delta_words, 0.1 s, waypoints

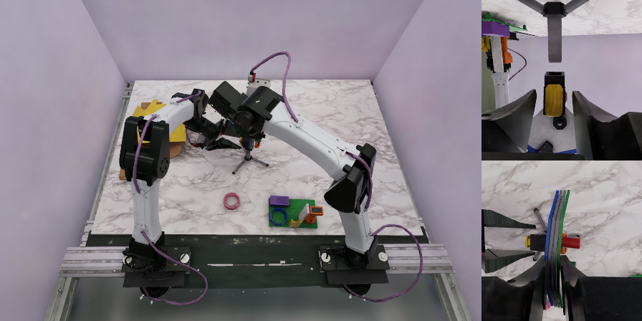R 41 620 447, 17 74 66, 98 -3 -22, 15. L -5 727 471, 77 61 -19, 25 -2 97, 42. Camera 848, 0 88 48, 100 0 0

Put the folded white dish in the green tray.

R right 0 ccw 1 close 15 L right 0 tipleft 1 open 1
